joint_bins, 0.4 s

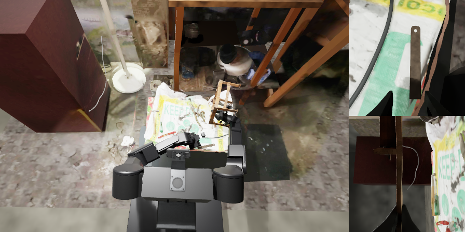R joints -28 22 4 -56 -111 5 68, 554 -241 163, 51 86 -1, -2 0 -100, 3. L joints 30 -6 -62 86 31 -13 -56, 348 -147 73, 16 -61 -78, -96 -27 1, 33. Camera -136 12 1262, 51 1 -86, 3 -100 0

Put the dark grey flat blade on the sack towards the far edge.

128 128 128 128 128 128 128 0 130 133 125 123 127 124 133 88
